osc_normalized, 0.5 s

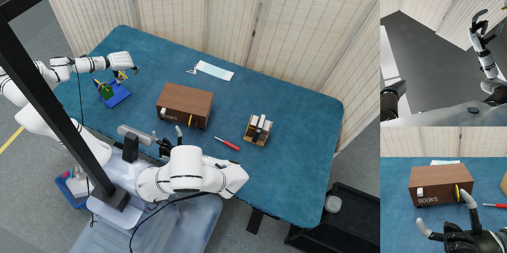R 248 -11 181, 57 57 60, -34 82 -46, 98, tips -5 68 144, -12 155 151, -15 87 76, -34 78 72, -51 80 66. L 431 280 191, 5 -12 -99, 78 -62 12, 59, tips 5 82 135, 19 135 151, 21 87 84, 37 78 73, 54 80 67. Camera -237 -341 1155, 48 22 -85, 42 -91 1

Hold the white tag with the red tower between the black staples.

[-0.044, 0.101, 0.111, 0.007, -0.333, 0.055, -1.00, 0.000, 0.000, 0.000, 0.000, 0.000, 0.000, 0.000, 0.000, 0.000, 0.000, 0.000, 0.000, 0.000, 0.000, 0.000, 0.094, 0.250, -0.002, -0.166, 0.185, 0.242, -0.43, 0.003, -0.017, 0.014, -0.003, 0.022, 0.001, 0.000, 0.000, 0.000, 0.000, 0.000, 0.000, 0.000, 0.000, 0.000]
